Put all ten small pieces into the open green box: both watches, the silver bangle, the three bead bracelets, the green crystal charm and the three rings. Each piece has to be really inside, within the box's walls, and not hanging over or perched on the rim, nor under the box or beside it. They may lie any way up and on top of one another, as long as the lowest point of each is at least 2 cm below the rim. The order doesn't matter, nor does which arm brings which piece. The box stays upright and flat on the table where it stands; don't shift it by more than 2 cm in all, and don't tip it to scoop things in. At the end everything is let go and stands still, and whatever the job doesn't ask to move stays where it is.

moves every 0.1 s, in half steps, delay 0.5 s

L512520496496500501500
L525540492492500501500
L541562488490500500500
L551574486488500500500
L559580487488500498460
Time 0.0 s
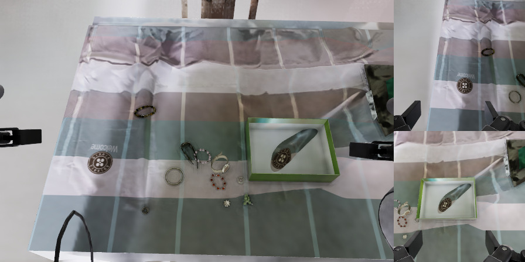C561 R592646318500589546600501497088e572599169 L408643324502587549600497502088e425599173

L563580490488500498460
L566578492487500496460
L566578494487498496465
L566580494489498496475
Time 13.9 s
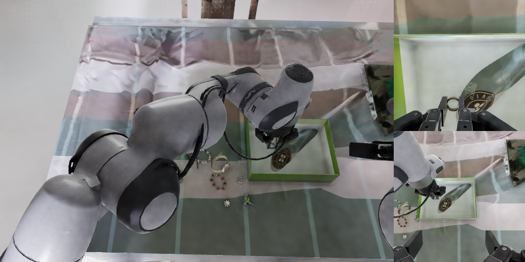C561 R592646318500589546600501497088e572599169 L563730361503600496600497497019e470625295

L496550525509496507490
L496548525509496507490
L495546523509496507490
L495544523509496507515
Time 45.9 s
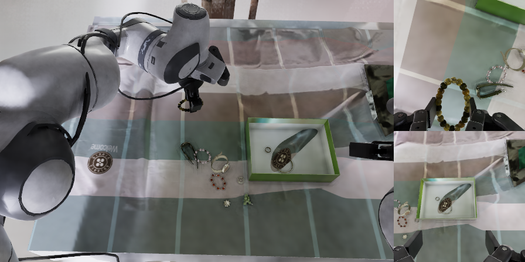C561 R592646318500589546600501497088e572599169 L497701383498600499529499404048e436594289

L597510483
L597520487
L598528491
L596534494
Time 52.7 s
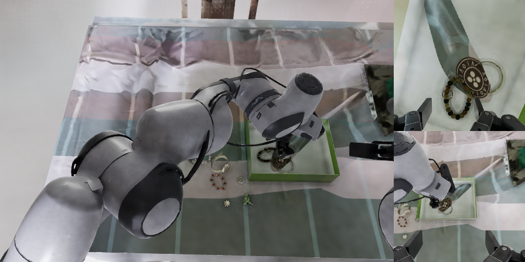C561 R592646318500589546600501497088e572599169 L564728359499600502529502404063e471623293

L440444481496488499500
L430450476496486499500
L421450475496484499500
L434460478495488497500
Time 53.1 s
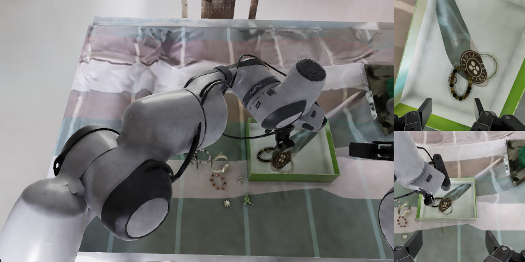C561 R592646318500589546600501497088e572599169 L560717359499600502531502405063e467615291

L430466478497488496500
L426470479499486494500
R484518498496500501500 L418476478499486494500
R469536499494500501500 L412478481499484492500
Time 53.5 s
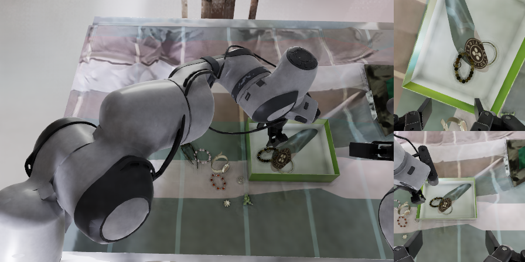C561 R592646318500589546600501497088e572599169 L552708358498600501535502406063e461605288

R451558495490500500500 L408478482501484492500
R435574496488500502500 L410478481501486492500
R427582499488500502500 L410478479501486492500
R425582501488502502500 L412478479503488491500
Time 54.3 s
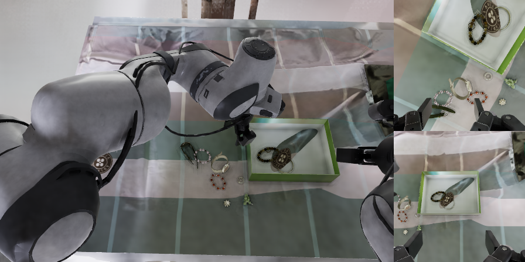C561 R587653317501591542600500498088e572598170 L526700354496600499547500412063e447589278

R427582501488502504473 L414476491505492491500
R427582501488502502482 L414476493505492493500
R427584501488502502492 L414476493505492493500
R427584501488502502500 L416476493505490491500
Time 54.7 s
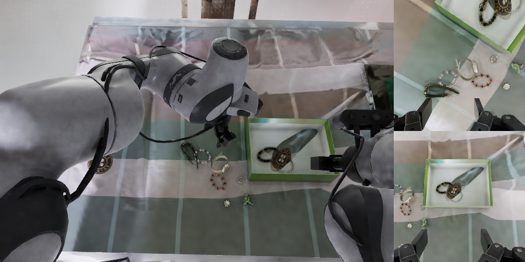C561 R577664316501594535600500498072e573595173 L511698352496600498553500415063e441582271

R427584501488502502500 L416474493505490491500
R427586499486504502500 L416474494505490491500
R425586499486504502500 L416474494507492491500
R425586499486504502500 L417474496507492493500
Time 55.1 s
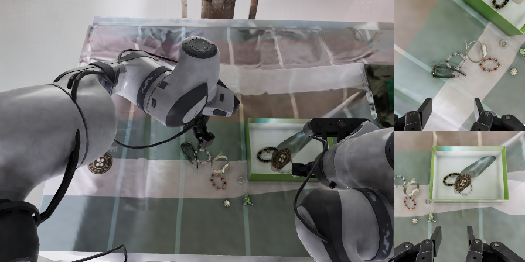C561 R567675316501596529600500499040e574590179 L497695349496600497558500419063e436577262

R425586499486502502500 L417474496507492493500
R423584500486502504500 L417474496507492493500
R421582502486502504500 L417474496505492493500
R421580502486504504500 L417474496505492493500
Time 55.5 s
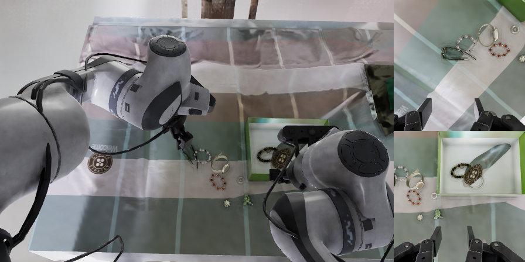C561 R558686315501597523600499499040e575583188 L482693347496600497563500423063e433574254

R419582502484504502500 L417474496505492493500
R419582502484504502500 L417474496505492493500
R419586502484504502500 L416474494503492493500
R421588502484502504500 L416474493503490493500
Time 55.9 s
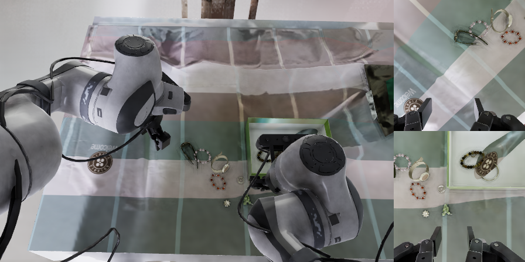C561 R549698314501599517600499499040e573577202 L468690345496600497568500427063e430572246

R426590503484502502500 L416472493503490493500
R434590504486502502500 L418472492503492493500
R453568507490504501500 L445476496503496493500
R461566508492504501500 L453478497503496493500
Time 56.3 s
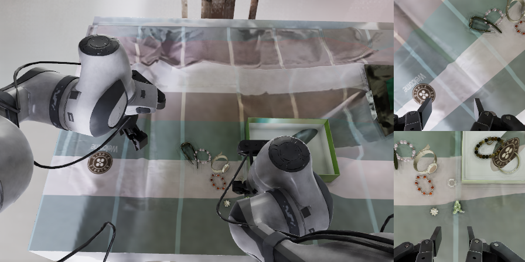C561 R539709313501599511600499499040e570572218 L453688344497600498572501431063e428571239

R469560507494504501500 L459480498501498494500
R473556506 L460480500501498496500
R476546504 L466482503
R482536503 L470482504501498496500
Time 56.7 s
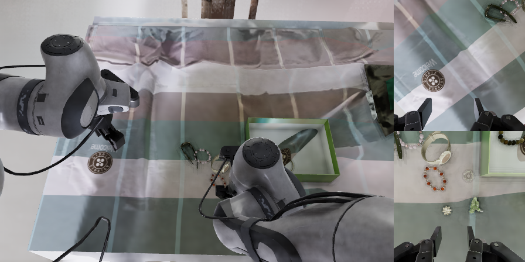C561 R530720312500600504600500499040e566572236 L439685342497600499577501436063e426571234

R486526504 L475484506
R491518505 L477486506
R495514505 L479486507
R497514507 L481486507504502497500
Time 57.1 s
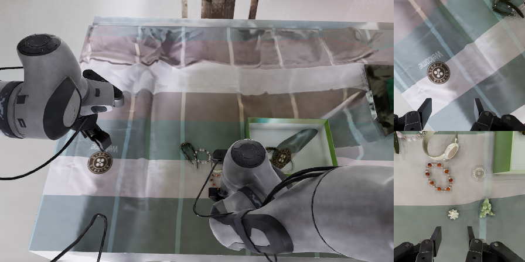C561 R526729313500600500600500499040e564574249 L432684341498600499579501438063e426571230

R499514506 L481486507
R499514504 L479486507504500497500
R499512504 L483486509
R498508502 L487488510
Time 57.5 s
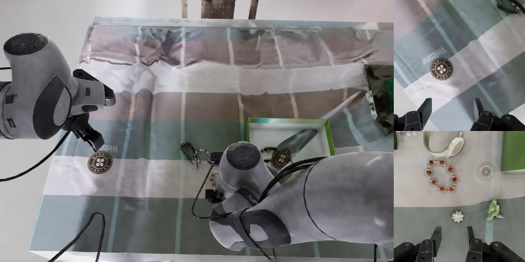C561 R524732313500600499600500499040e564575254 L428683340499600498580500440063e425571229

R496504503 L494488511
R496502503 L496488511
R497502505 L498490510
R498502502 L498490510
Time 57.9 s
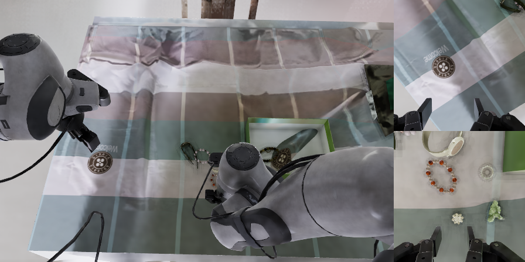C561 R524734313500600499600500498040e564576256 L426682339499600499581500441063e425571228

L498490510
L500492510
L501494510
L503496508
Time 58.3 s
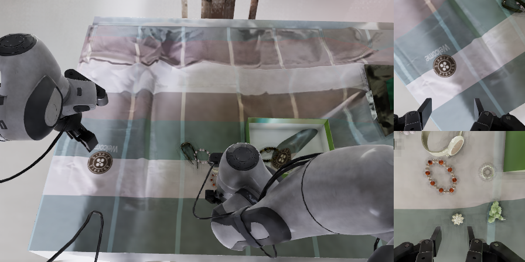C561 R524734313500600499600500498040e564576257 L425682339499600499581500441063e425571228

L505498505
L503500504
hold
hold
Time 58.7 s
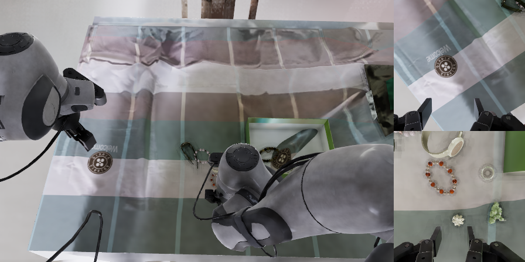C561 R524735313500600500600500497040e564576257 L424681340499600500580501440063e425571227

hold
hold
hold
hold
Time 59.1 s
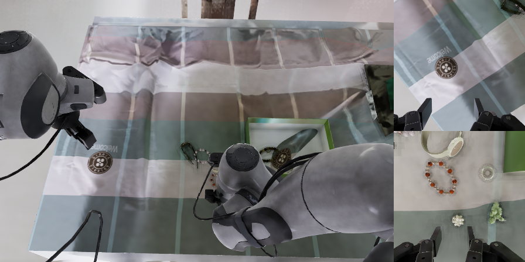C561 R524735313500600500600500497040e564576258 L424681341500600500580500440063e425571227

hold
hold
hold
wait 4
R502502502
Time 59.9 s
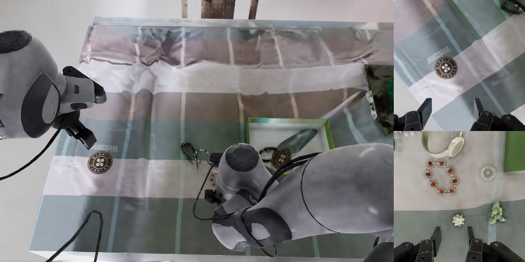C561 R524735313500600500600500497040e564576258 L424681341500600500580500440063e425571228

R503504506
R503506508
R503508510
R501510510
R501510510
R500512510
R498514510
R496514511
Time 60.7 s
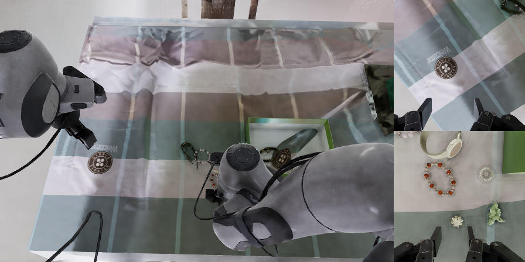C561 R524735314500600500600500497040e564576258 L424681341500600500580500440063e425571228

R493516509
R493516509
R493518507
R493518507
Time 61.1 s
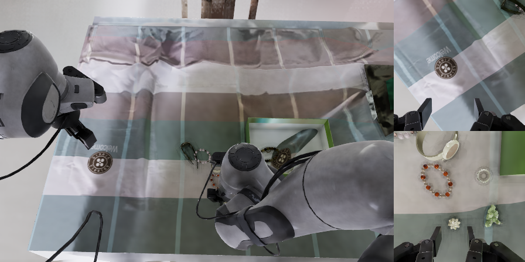C561 R526736314500600501600500497040e564577259 L424681341500600500580500440063e425571228

R493518507
R493518507
R493516507
R493516507
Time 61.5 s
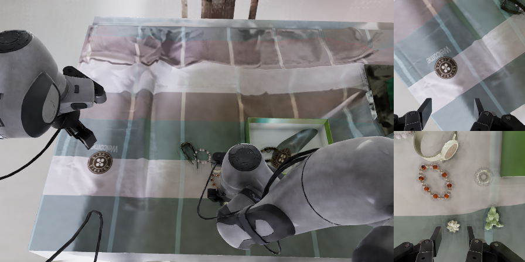C561 R526737315500600501600500497040e564577261 L424681341500600500580500440063e425571228

R493516507
R493516507
R493514507
R495512507
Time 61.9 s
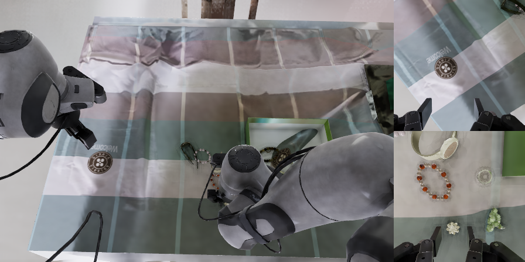C561 R526739315500600501600500497040e564578263 L424681341500600500580500440063e425571228

R495512509
R495510509
R495510507
R493510507
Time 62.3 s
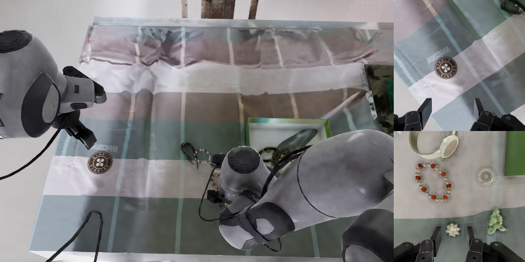C561 R526740315500600501600500497040e563579265 L424681341500600500580500440063e425571228

R493510507
R493510507
R495512507
R495512507
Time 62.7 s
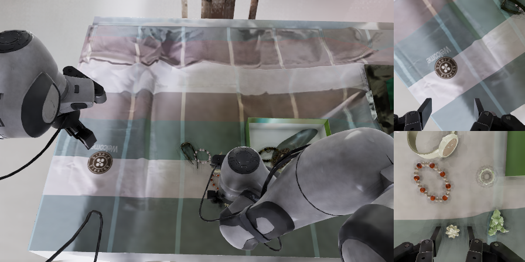C561 R526741315500600500600500497040e563580266 L424681341500600500580500440063e425571228

R495512507
R495512507
R500500500
hold
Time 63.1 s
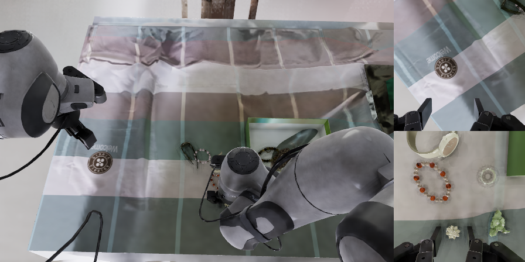C561 R526742315500600500600500497040e563580266 L424681341500600500580500440063e425571228

hold
hold
R498498502500500500460
R496496503498500500460
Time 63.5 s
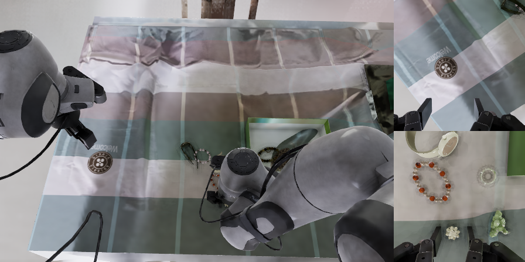C561 R526743315500600501600500497040e562580267 L424681341500600500580500440063e425571228

R500500500500500500500
R500500500500500500510
R500500498500500500519
R500502498500500500520
R500500498500500500475
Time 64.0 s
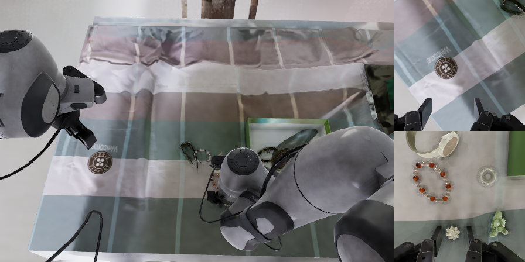C561 R526742315500600501600500497034e562580267 L424681341500600500580500440063e425571228

R500500498500500500467
R500500498500500500461
R500500498500500500467
R500500498500500500476
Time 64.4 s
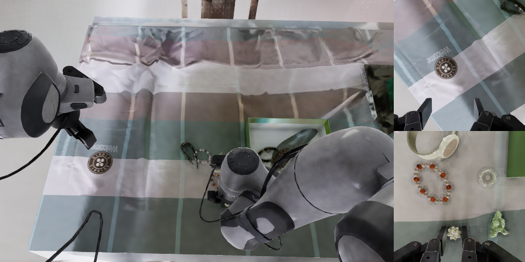C561 R526742315500600501600500497029e562580267 L424681341500600500580500440063e425571228

R500500498500500500482
R500500498500500500482
R500500498500500500482
hold
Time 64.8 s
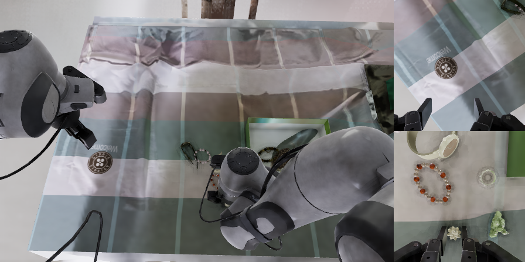C561 R526742315500600501600500497022e562580267 L424681341500600500580500440063e425571228

hold
R498476500
R498452500498498500490
R514406512
R536368525498498498490
R572354546
R592354561501498496490
R596386562
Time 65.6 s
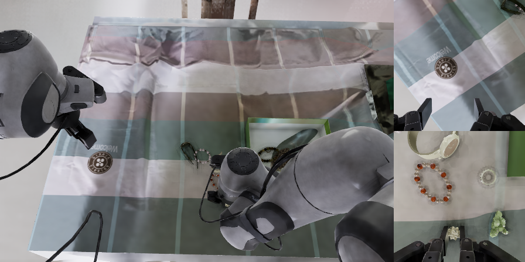C561 R525742315500600501600500497019e563580265 L424681341500600500580500440063e425571228

R588416559
R581450556496500501490
R575472555
R576488559
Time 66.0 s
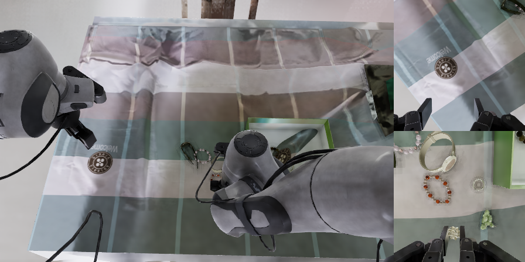C561 R528727320499600500600501496019e565575253 L424681341500600500580500440063e425571228

R574498564
R575512566494498501490
R575522568494498501490
R573532570494496501490
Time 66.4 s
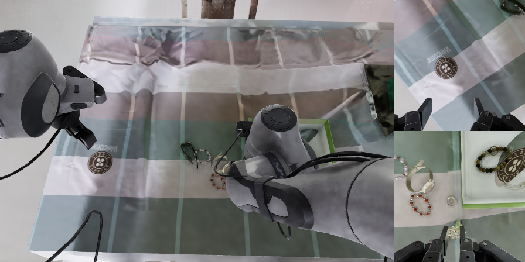C561 R542715329501600502600499495019e568572242 L424681341500600500580500440063e425571228

R574538572494496501490
R572542574
R573544578
R573546578
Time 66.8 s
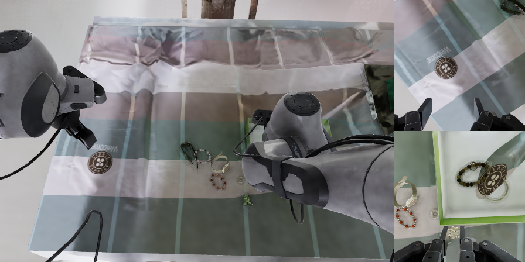C561 R553714336500600502600500493019e570573246 L424681341500600500580500440063e425571228

R573548578500498500490
R572552576
R570554574
R551544559
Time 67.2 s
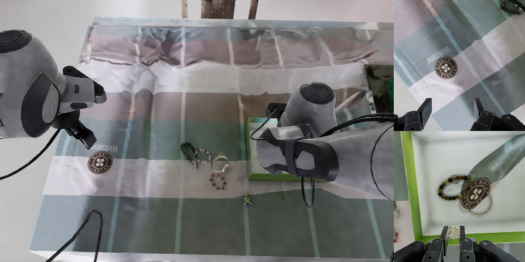C561 R564719344500600500600500492019e573575255 L424681341500600500580500440063e425571228

R544544552
R537544547
R537542545
R532534538
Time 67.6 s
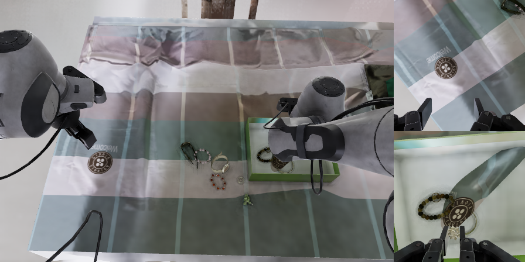C561 R574725352501600501600500491019e577579265 L424681341500600500580500440063e425571228

R527534532
R522532527
R518530524
R517528522
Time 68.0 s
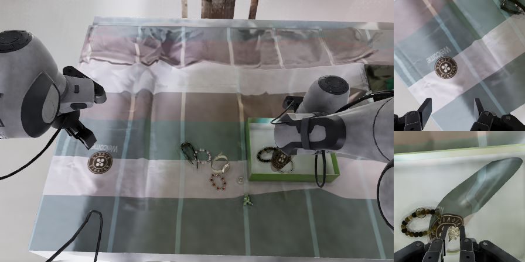C561 R579731357500600500600500491019e580583273 L424681341500600500580500440063e425571228

R517526522
R517524522
R517524520
R515520520
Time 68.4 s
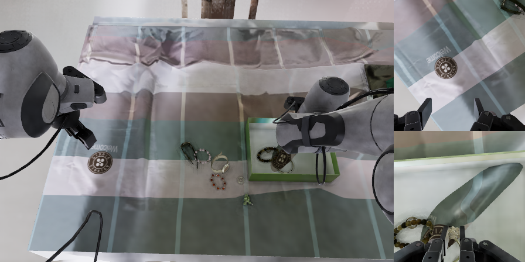C561 R582735360500600500600500491019e581586277 L424681341500600500580500440063e425571228

R515514518
R513508516
R513506516
R513504516
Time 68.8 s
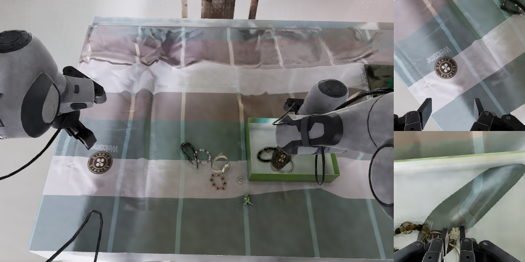C561 R582738360500600500600500491019e582588280 L424681341500600500580500440063e425571228

R513504516500496500515
R512504512500498500515
R509504507498498500515
R505502503498498500508
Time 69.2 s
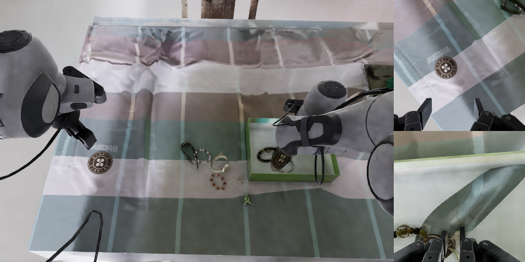C561 R583740361500600500600500491019e582589281 L424681341500600500580500440063e425571228

hold
R497498496
R497498494
R497496494
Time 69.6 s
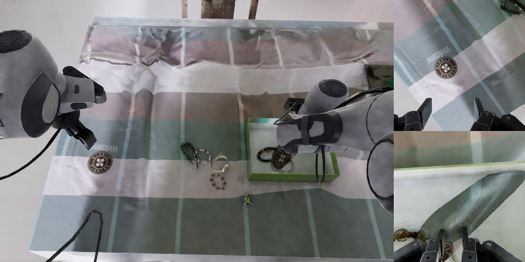C561 R584740363500600501600500492030e583589282 L424681341500600500580500440063e425571228

R497496496
R497496496
R498496498
R498496498
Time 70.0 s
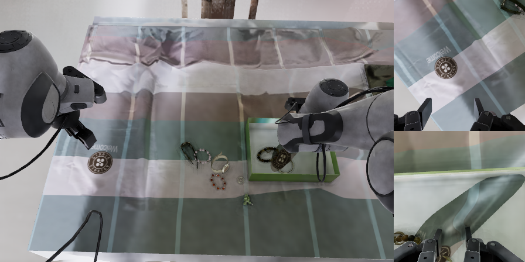C561 R585741363500600501600500493034e583590283 L424681341500600500580500440063e425571228

R498496498
R500496498
R500496498
R500496498
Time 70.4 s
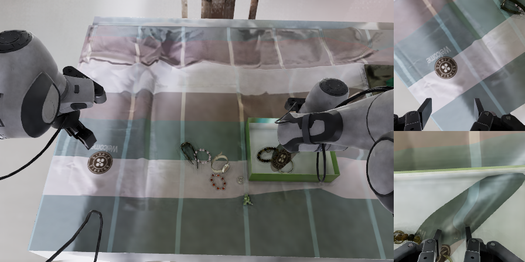C561 R585741363500600500600500493034e583590283 L424681341500600500580500440063e425571228

R500496498
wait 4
R495478491
R490456485
R466424463
R442400438500504500500
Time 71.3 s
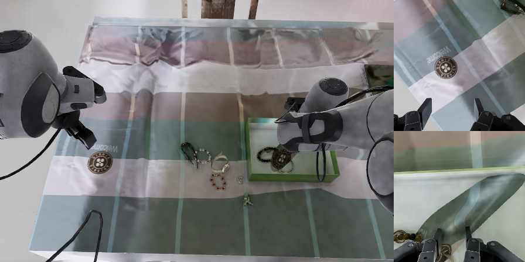C561 R584740363500600500600500493034e583590282 L424681341500600500580500440063e425571228

R420392413502506502500
R407392395502508502500
R411412396502508500500
R423430403502508500500
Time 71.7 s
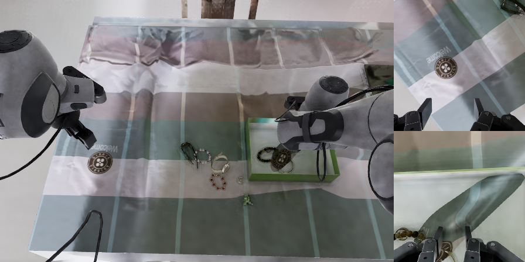C561 R584738363500600499600500494034e582588280 L424681341500600500580500440063e425571228

R430448412502506500500
R435462419502506502500
R434476423502508502511
R430486424502508502511
